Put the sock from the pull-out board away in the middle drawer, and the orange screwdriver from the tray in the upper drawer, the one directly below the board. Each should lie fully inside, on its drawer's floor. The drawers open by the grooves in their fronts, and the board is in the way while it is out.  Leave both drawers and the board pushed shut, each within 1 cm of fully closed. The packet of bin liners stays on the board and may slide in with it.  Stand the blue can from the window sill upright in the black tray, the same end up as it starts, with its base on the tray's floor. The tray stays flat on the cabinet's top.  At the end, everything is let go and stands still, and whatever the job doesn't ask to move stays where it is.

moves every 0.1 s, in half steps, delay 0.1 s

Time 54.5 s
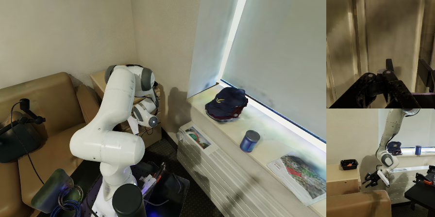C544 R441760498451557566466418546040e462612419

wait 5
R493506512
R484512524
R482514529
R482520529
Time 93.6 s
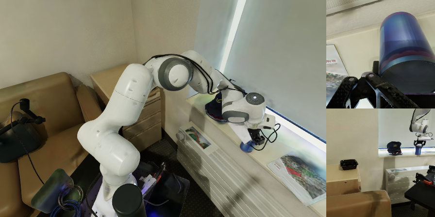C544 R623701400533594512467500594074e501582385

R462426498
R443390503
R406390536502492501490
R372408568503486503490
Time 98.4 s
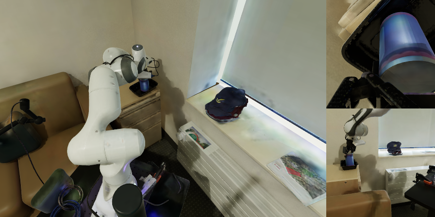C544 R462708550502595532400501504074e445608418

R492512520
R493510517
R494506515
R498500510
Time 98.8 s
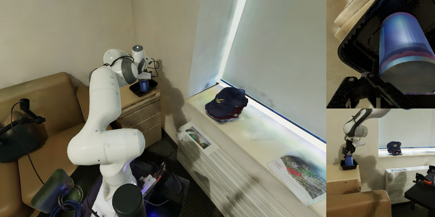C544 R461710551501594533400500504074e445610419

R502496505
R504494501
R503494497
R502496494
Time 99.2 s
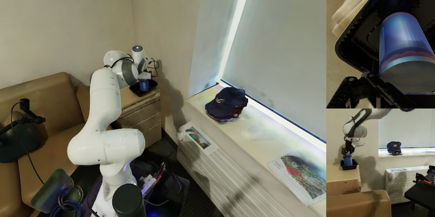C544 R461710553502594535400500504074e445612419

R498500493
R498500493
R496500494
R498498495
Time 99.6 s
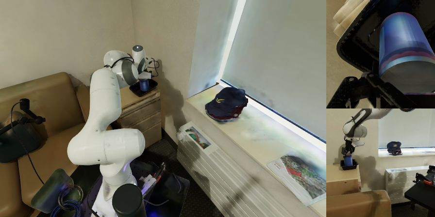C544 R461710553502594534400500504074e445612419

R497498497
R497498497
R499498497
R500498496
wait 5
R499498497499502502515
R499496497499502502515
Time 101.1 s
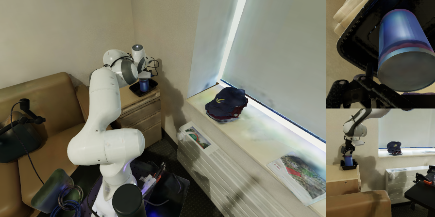C544 R461708553502594534400500505089e444610419

R499450476
R499428470
R498410463
R498400456
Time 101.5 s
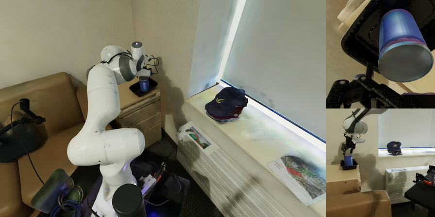C544 R461701551502594534400500506088e443604417

R497390447
R497384441
R498402445496494499500
R499422452497494497500
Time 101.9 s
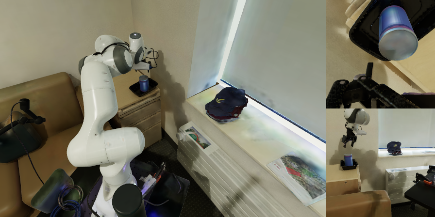C544 R460684546501594535400498507088e442590411

R502458467497494497500
R504486480498494495500
R506504491498494493500
R504508500499492491500
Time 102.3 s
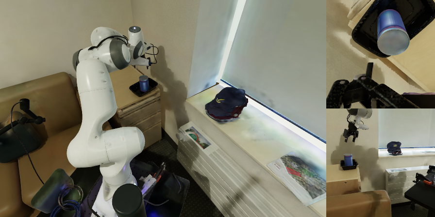C544 R459676540499594534400496508088e441582405

R505506504499492491500
R505502509501492492500
R505500509502494494500
R505500510
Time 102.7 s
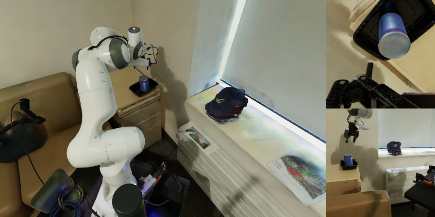C544 R460677539501594533400499506088e441582405

R505500510
R503500510
R503500510
R502502507
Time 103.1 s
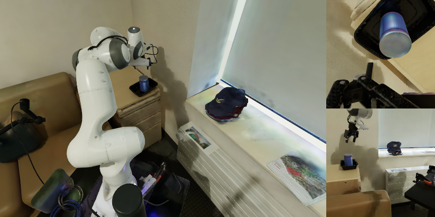C544 R460676540501594534400500504088e441582405

R502502507
R500504504
R500504504
R500504504
R500504504
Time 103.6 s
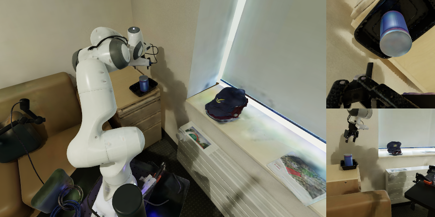C544 R460676540501594534400500504088e441582405

R500502504
R500500504
hold
hold
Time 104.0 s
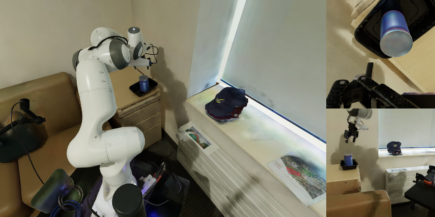C544 R460677540502594534400500504088e441582406

hold
hold
R496500499
hold
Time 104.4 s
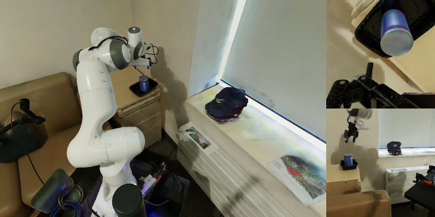C544 R460676541502594534400500504088e441582406

hold
hold
hold
hold
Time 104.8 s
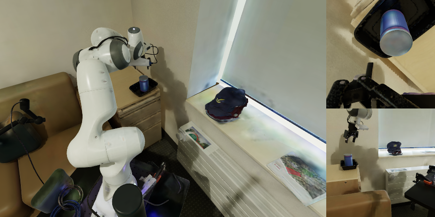C544 R460677541501594534400500504088e441582406

hold
hold
hold
hold
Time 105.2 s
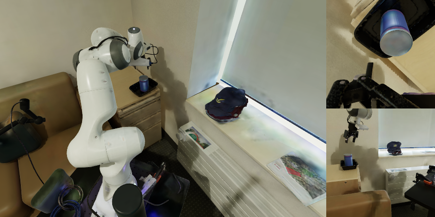C544 R460677541501594534400500504088e441582406

hold
hold
hold
hold
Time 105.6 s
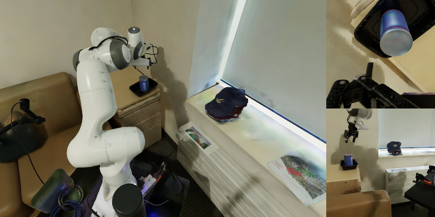C544 R460677541501594534400500504088e441582406

done
